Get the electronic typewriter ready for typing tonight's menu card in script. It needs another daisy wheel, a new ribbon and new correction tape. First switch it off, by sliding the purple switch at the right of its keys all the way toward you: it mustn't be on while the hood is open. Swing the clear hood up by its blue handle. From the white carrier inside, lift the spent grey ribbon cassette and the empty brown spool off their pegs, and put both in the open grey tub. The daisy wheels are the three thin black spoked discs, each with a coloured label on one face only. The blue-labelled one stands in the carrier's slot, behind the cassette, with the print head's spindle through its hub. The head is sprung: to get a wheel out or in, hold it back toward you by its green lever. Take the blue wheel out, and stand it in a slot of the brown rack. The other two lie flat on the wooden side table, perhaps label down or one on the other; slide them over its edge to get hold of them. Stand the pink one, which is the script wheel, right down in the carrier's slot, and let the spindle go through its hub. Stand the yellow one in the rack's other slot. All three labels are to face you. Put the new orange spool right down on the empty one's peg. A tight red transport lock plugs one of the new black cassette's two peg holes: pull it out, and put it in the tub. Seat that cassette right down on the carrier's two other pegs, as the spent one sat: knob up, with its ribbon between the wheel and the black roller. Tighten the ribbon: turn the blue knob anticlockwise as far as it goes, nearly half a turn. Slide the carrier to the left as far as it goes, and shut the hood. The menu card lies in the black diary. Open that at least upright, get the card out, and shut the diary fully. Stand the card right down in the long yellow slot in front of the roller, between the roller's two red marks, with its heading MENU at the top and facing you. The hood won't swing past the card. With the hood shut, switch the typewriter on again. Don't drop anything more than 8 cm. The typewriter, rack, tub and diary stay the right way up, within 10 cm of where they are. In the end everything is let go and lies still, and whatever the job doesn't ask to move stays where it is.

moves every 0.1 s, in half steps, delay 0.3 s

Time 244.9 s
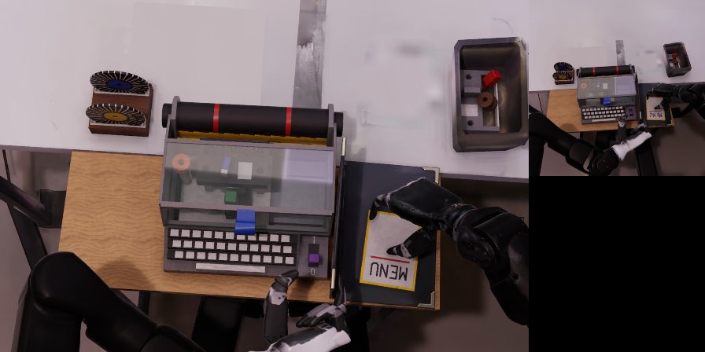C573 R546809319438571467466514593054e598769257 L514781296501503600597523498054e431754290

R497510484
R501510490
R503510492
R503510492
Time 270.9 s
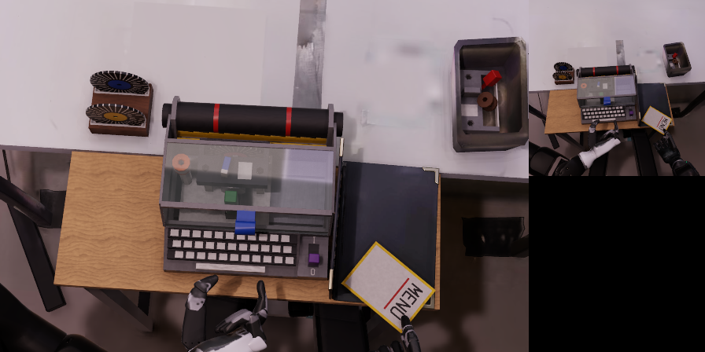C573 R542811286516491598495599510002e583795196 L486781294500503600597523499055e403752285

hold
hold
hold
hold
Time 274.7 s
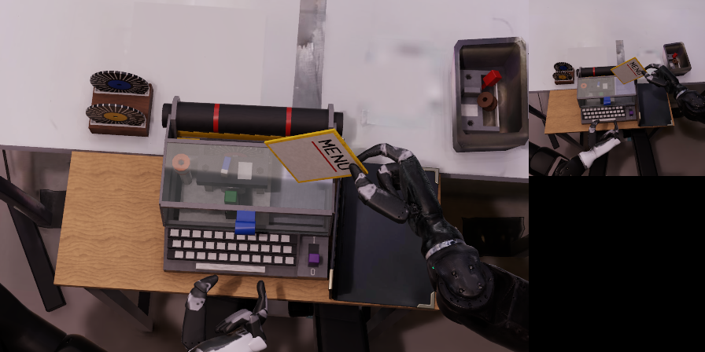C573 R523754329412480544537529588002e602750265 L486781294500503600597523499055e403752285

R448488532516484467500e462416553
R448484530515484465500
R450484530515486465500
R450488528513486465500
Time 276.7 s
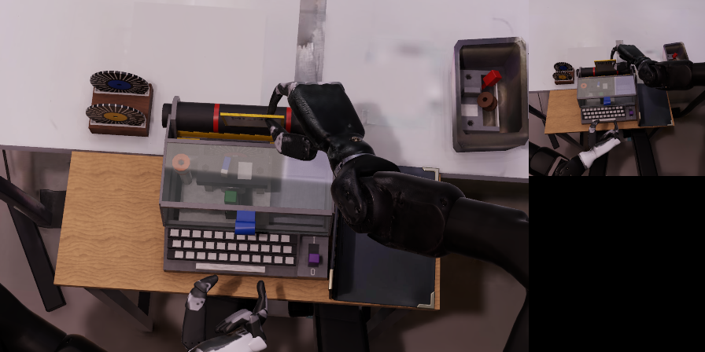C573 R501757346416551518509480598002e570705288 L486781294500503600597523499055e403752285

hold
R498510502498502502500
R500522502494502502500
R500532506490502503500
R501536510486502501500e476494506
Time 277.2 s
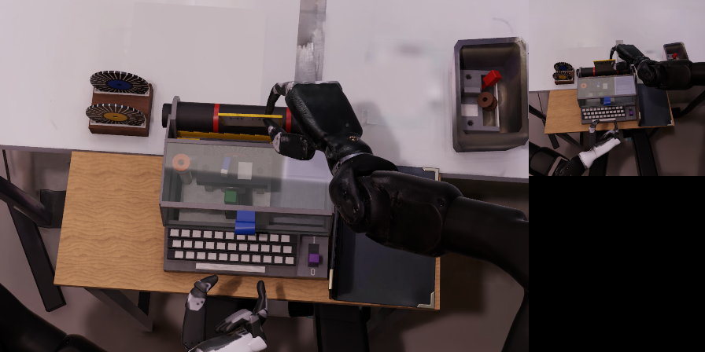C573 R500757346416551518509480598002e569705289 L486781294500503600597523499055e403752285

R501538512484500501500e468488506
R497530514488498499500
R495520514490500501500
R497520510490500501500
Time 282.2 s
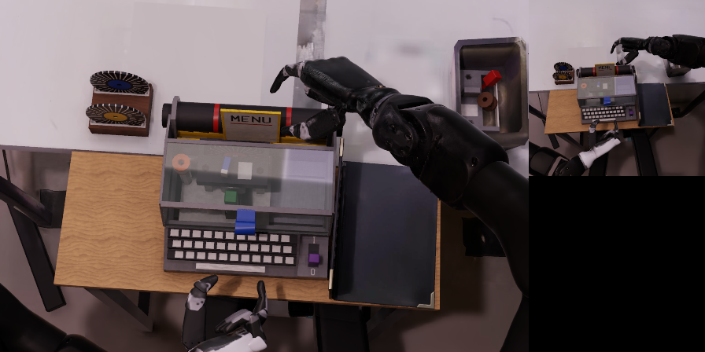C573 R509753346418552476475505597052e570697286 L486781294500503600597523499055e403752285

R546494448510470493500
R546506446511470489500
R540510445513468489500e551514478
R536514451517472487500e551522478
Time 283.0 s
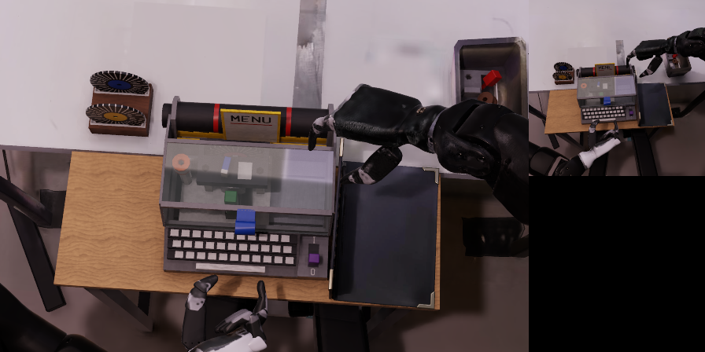C573 R524751329446571455433496574052e587697278 L486781294500503600597523499055e403752285

R523532464525480484500e539524479
R520538466525486484500
R517542465525488482500
R507538463527492480500
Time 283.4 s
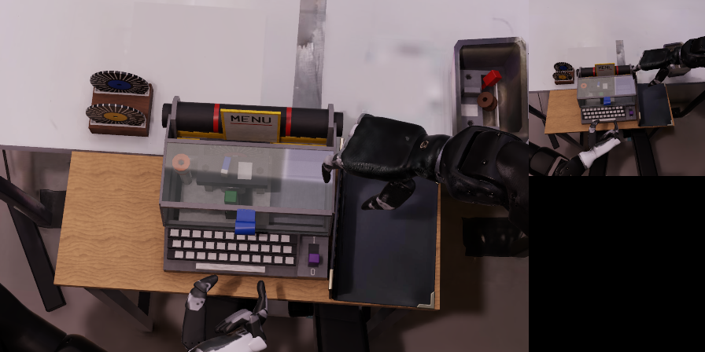C573 R528755323463585462421493561052e592698274 L486781294500503600597523499055e403752285

R503540462529496480500
R489536459529502480500e502506500
R481532457527508480500
R475532456522512478500
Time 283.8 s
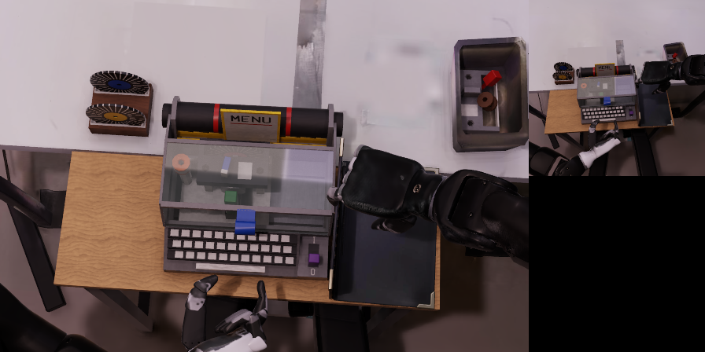C573 R530762318478596480417493556052e595699272 L486781294500503600597523499055e403752285

R470532454518514479500
R473522464509504487500e516692525
R490542471498514502500e511684509
R500562472492514503500
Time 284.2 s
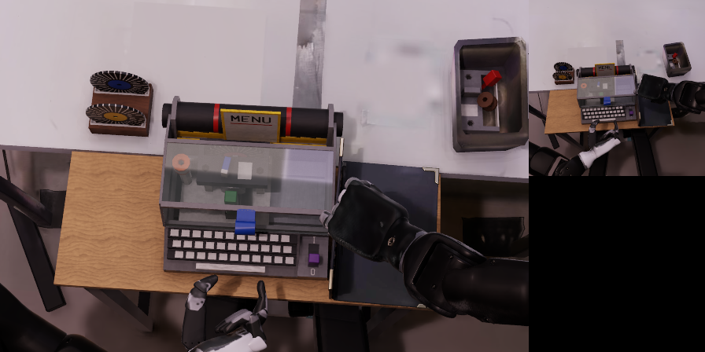C573 R526764312496600504420494560052e594707274 L486781294500503600597523499055e403752285

R490554473492506501500
R489536485e488572499
R491526491e492558495
R495526492
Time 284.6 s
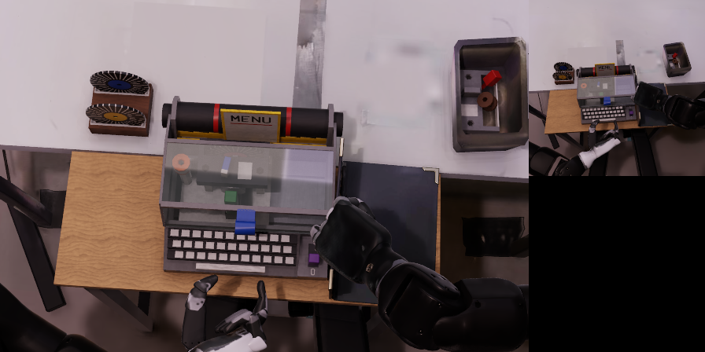C573 R526770309497600506426494567052e594732277 L486781294500503600597523499055e403752285

R498524494
R498520498
R500520498e495544490
R500516498e495544490
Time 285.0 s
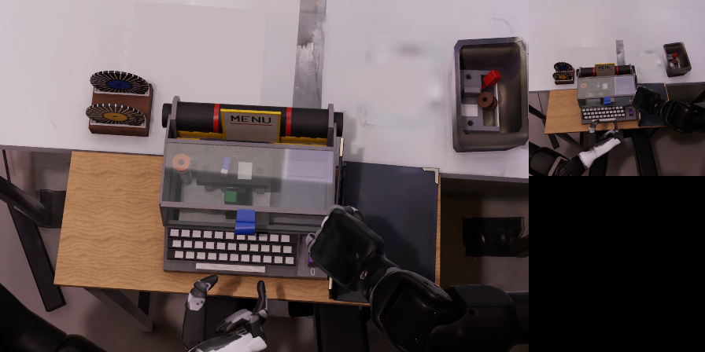C573 R525773308496600505426494567052e593741276 L486781294500503600597523499055e403752285

R498514494
R498510496
R500504500
hold
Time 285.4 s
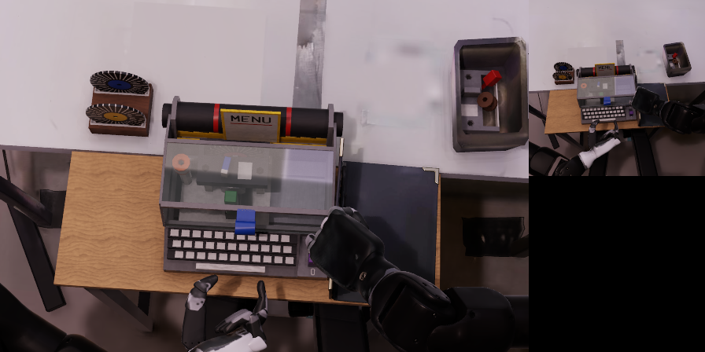C573 R525776307496600504425494566052e593745275 L486781294500503600597523499055e403752285

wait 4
R518498497
R536494493
R562496491
R576500492
R586510494e570502423
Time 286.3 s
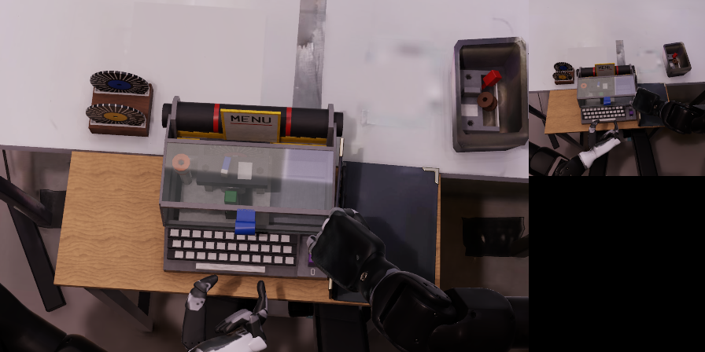C573 R527776307496600504425495566052e596745272 L486781294500503600597523499055e403752285

R590518493e566506417
R558520492
R558526494498506498500 L520522504498498500500
R560530494 L541544507494496498500
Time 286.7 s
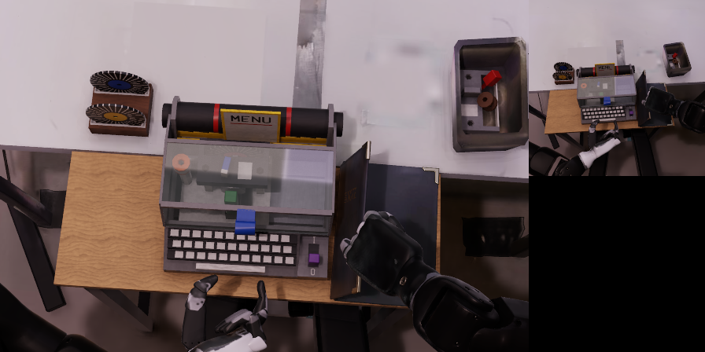C573 R540776306495600506424492564053e606744262 L486781294500503600597523499055e404753285

R552524494 L534534501494498496500
R552534492496504498500 L536536501494498496500
R552542494 L544546505492496497500
R544534493 L534534501494496496500e525544486
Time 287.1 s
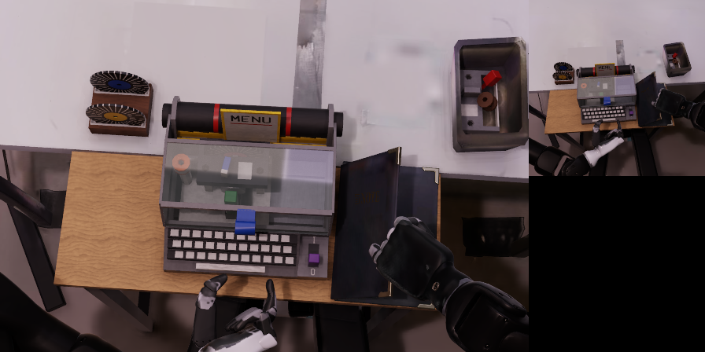C573 R550781305496600505425494566053e613745252 L491786295499505600597523500055e408757285

R543544491496506496500 L536534499494496496500e525548482
R540554493 L542548505492494497500
R531544490 L534536501494498498500
R523548490 L532530504494498496500
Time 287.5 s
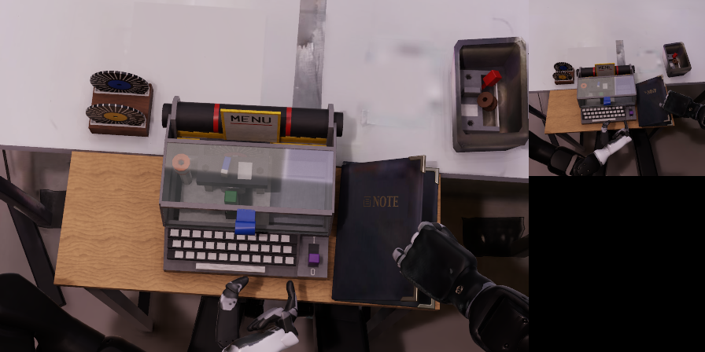C573 R556786305495600506425492566053e617745245 L497793297496509599598521502055e414764284

R518548497e500528478 L531530512492496497500
R516546495e499528480 L529528512492496497500
R507542491 L518512503
R502534496 L506504500
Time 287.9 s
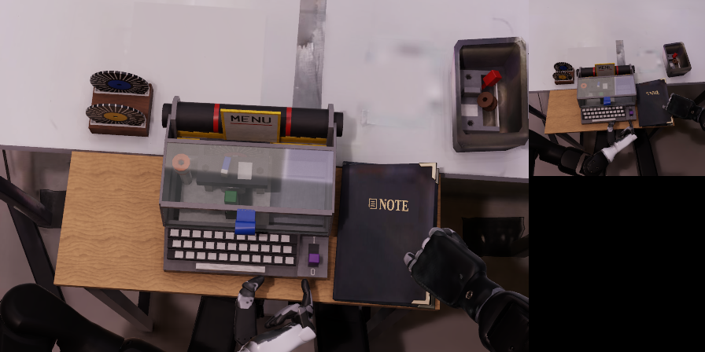C573 R562795305497600506426494566053e618747241 L504800298493513599598520504055e418769282

R502530498
R500526496
R500520496
R498516496
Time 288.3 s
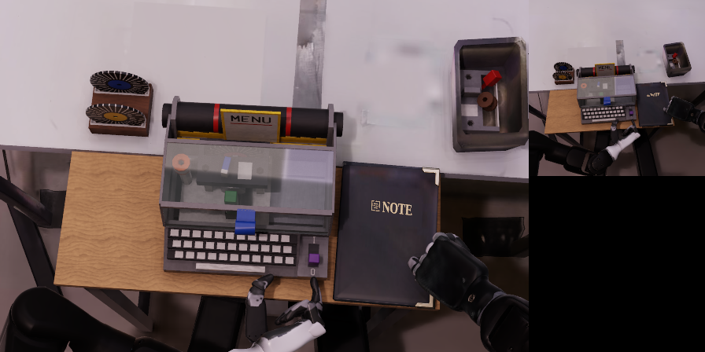C573 R564802304497600505426494567053e617751239 L506802299493515599598519504055e421771281

R498518498
R500522498
R500528496
R500526494
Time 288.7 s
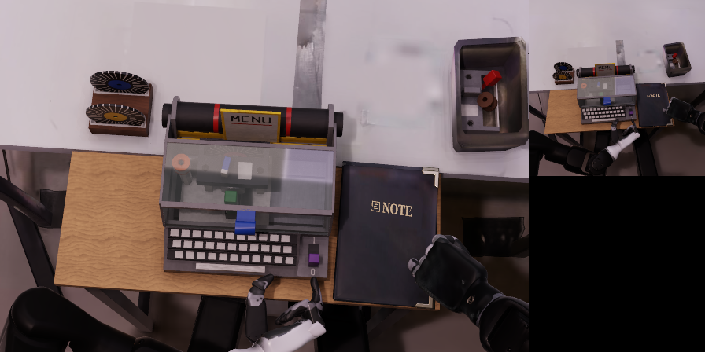C573 R564804305496600506426493567053e617753238 L506802299493515599598519504055e421771281

R501526492
R501524490
R501524490494500500500
R501524490494500498500
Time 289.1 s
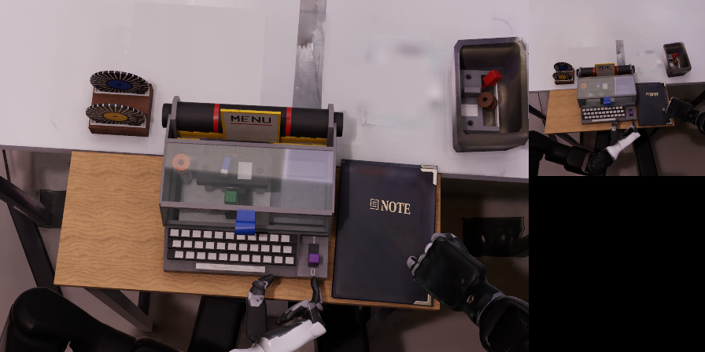C573 R563804306495600508425491566053e617753238 L506802299493515599598519504055e421771281

R501524488494502498500
R503524488494502498500
R501524488492502499500
R501524488492500499500
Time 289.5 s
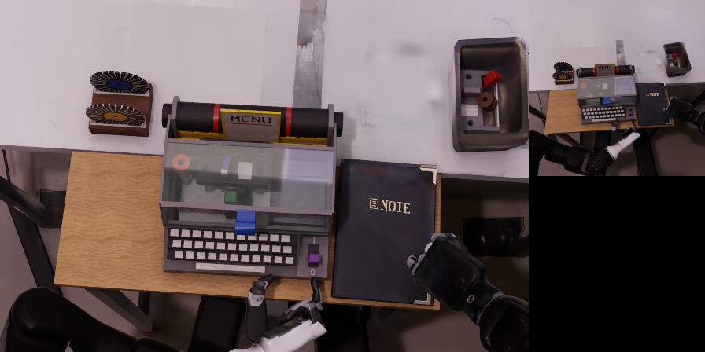C573 R563804306495600509425490566053e617753238 L506802299493515599598519504055e421771281

R503524490494500498500
R503524490494500498500
R501524488492502499500
R501524488492502499500
R503524488492502499500
R502506494494500498500 L499500514
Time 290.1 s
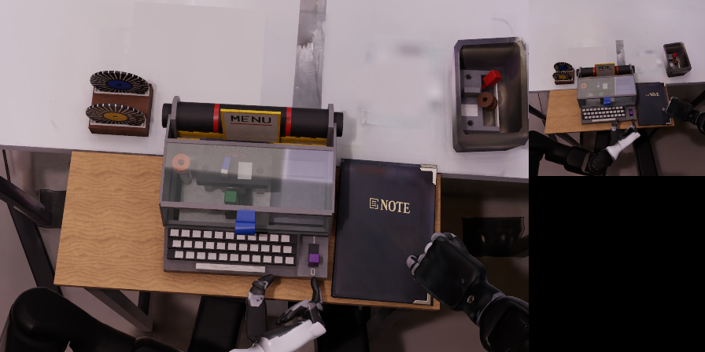C573 R563804306495599509425490566053e617753238 L506802299493515599598519504055e421771281

R502490500494500498500 L498498526
R504472500494500498500 L496496530
R504456502 L496494532
R516436501 L498498528
R528426498 L498498526
R526450500 L497496516
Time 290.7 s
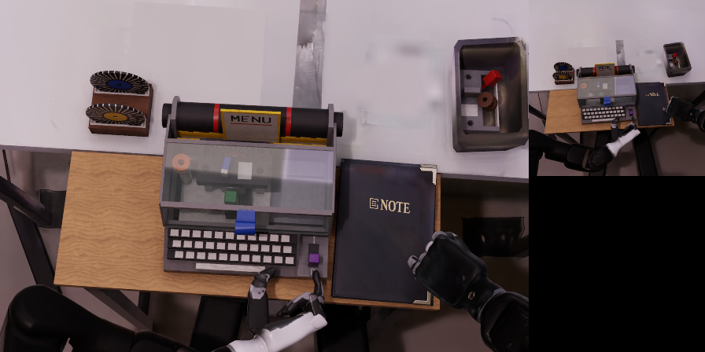C573 R564801305495600503426494567053e617750239 L507802302494516598598518503055e421770282

R530456498 L495496518
R529454490 L496496520
R533448491 L496496522
R522466498 L495496516
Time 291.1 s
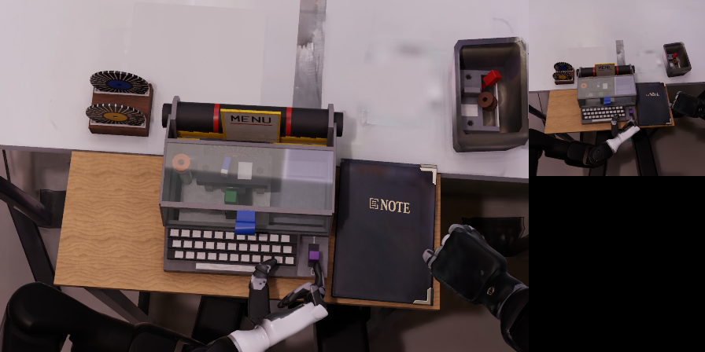C573 R568791304495600503426494567053e620742237 L507802305494517598598518502056e420769282

R518472499 L495496514
R514474495 L495496514
R518472497 L495496514
R514476497 L495496514
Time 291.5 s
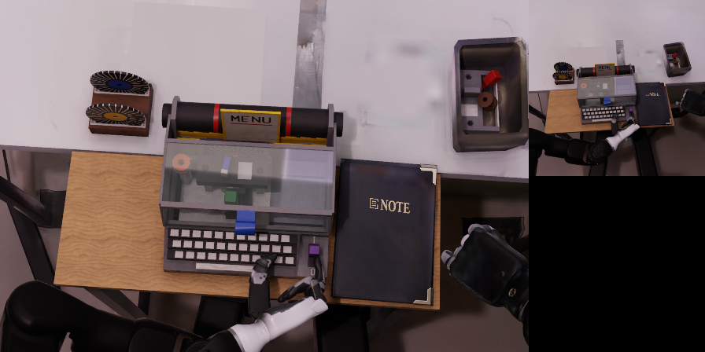C573 R572785303496600504426495567053e622736233 L507802307494517598598518502056e420768283

R512480499 L495496512
R510482499 L495496512
R510482499 L495496512
R508482497 L495496512
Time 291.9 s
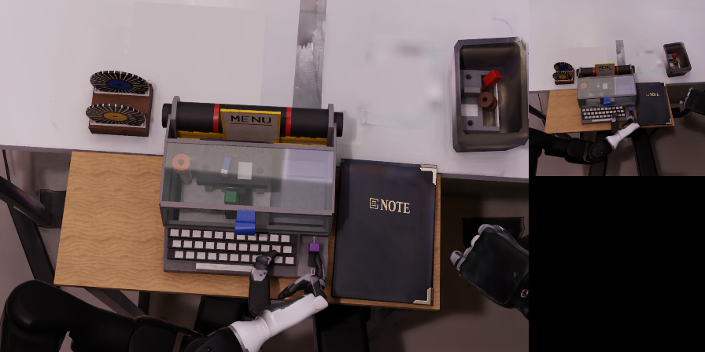C573 R575781302496600504426494567053e623732231 L507802308494517598598518502056e420768283

R508482499e502472496 L495496512
R504488500e502478498 L495496512
R504490502 L495496512
R500494502 L495496512
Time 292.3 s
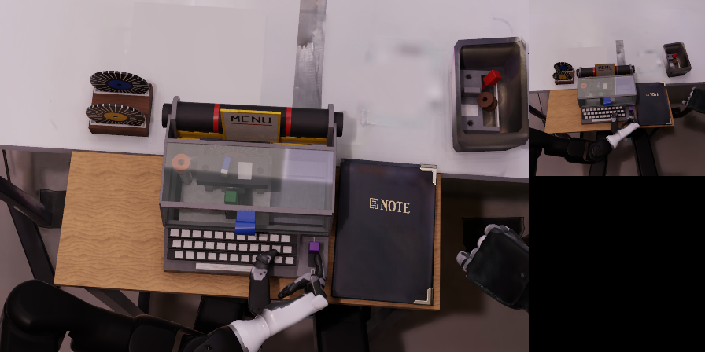C573 R576779302496600504425494566053e624730230 L507802308495517598598518502056e420768283

L495496512
L497496510
L497496510
L495498510
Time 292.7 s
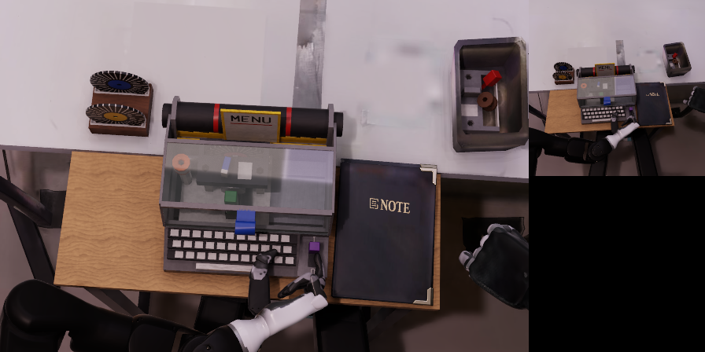C573 R577778302496600504425494566053e624728230 L507802308495517598598518502056e420768283

L497496510
L497496510
L497496510
L497496510
L497496510
L497496510
L495494488
L493492464
L478478447
L465468440
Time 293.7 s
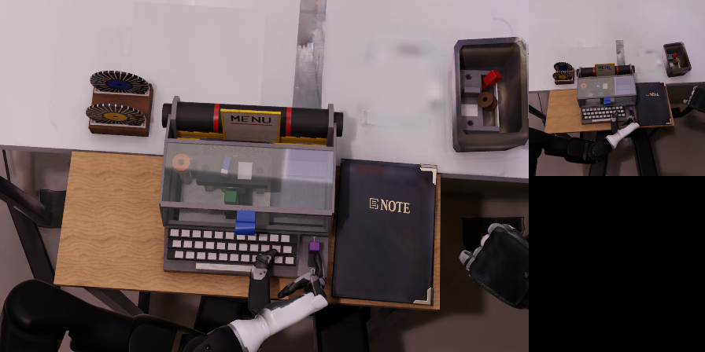C573 R577777302496600505425494566053e624728230 L507802308494517598598518503056e420768283

L447466462
L434468481
L435470493
L434470497e433480489
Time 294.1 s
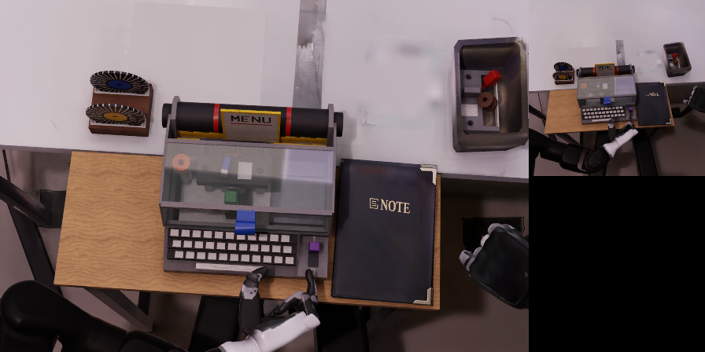C573 R577777302496600505425494566053e624728230 L502796299494517598599517503056e415767283

L431468495e431478485
L434472497
L458484497
L466486499
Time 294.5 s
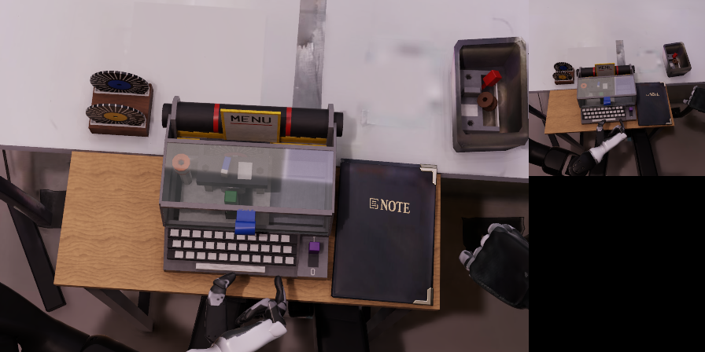C573 R577777302496600505425494566053e624728230 L489790297493517598598518504056e405762282

L468486496
L468484496
L472486498
L478488496
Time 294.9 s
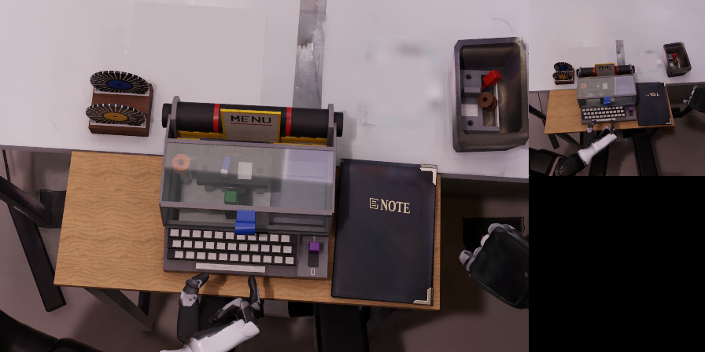C573 R577777302496600505425494566053e624728230 L481787297493516598598518504056e396759280

L482490497
L486492497
L486492497
L484492497
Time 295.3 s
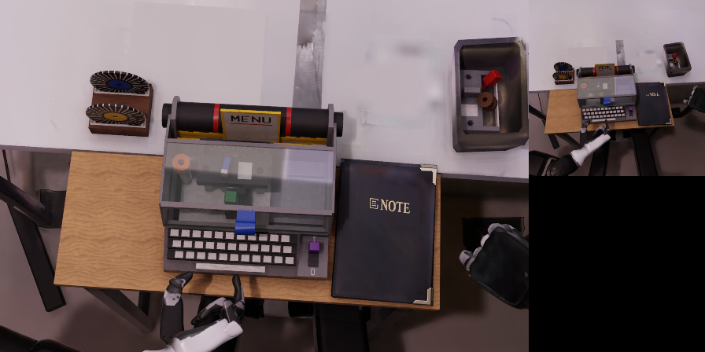C573 R577777302496600505425494566053e624728230 L477785297492516598598518504056e391756278

L486492497
L492494497
L498496496
hold
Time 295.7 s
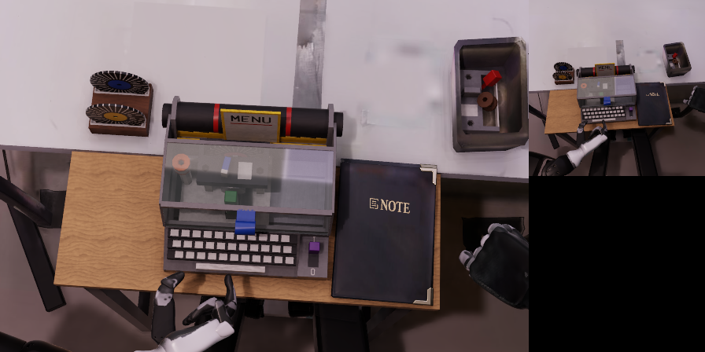C573 R577777302496600505425494566053e624728230 L474784297492516598598518505056e389755277

hold
hold
hold
hold
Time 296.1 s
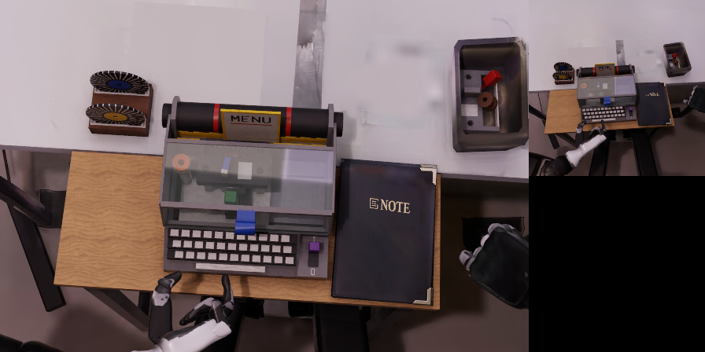C573 R577777302496600505425494566053e624728230 L474784297493516598598518504056e388754277

hold
hold
hold
hold
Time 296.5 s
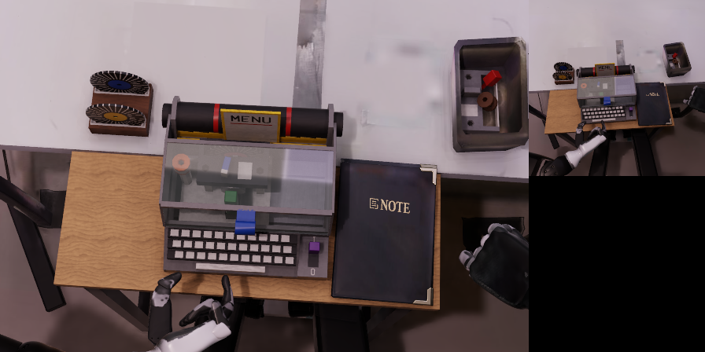C573 R577777302496600505425494566053e624728230 L474784296493516598598518504056e388754277

hold
hold
hold
hold
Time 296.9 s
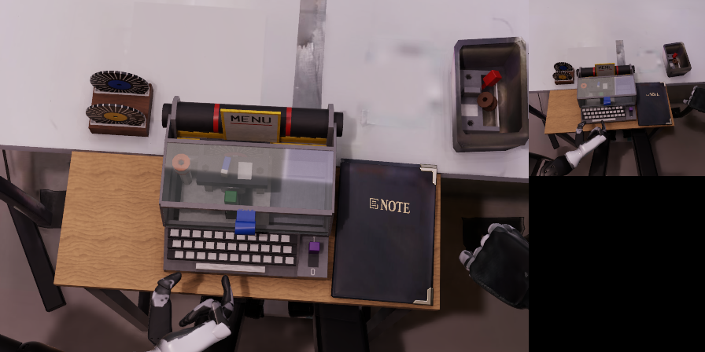C573 R577777302496600505425494566053e624728230 L474784296493516598598518504056e388754277

hold
hold
hold
hold
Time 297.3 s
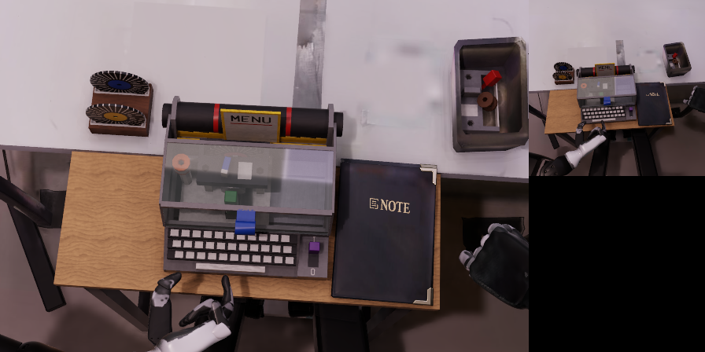C573 R577777302496600505425494566053e624728230 L474784296493516598598518504056e388754277

done
